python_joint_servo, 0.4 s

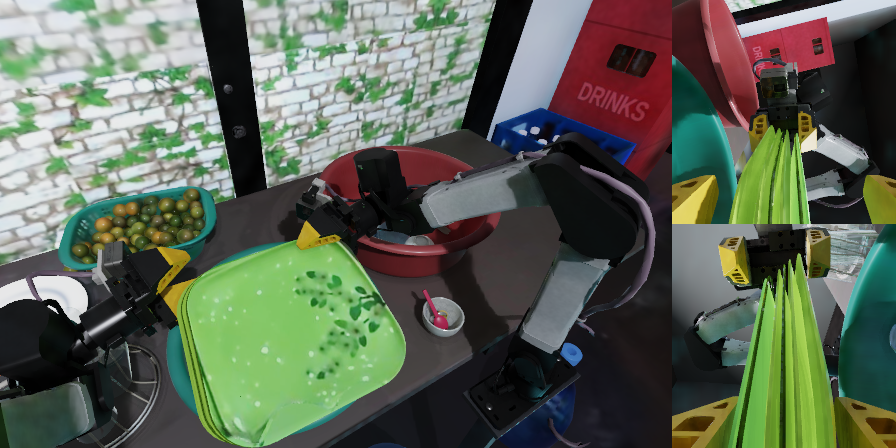R joints 21 94 52 21 -78 62, 281 -28 238, -16 98 -6, 16 -4 -99, 44. L joints -1 89 32 73 73 -94, 313 145 251, 26 -96 7, -21 1 98, 74. Camera -87 117 651, 65 -36 -67, -48 -88 0
right.servo_j([0.360, 1.636, 0.913, 0.370, -1.358, 1.077])
right.gripper.move(0.044)
left.servo_j([-0.020, 1.557, 0.557, 1.271, 1.279, -1.633])
left.gripper.move(0.074)

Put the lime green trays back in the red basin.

right.servo_j([0.360, 1.640, 0.923, 0.381, -1.360, 1.080])
right.gripper.move(0.000)
left.servo_j([0.072, 1.716, 0.721, 1.301, 1.291, -1.721])
left.gripper.move(0.075)
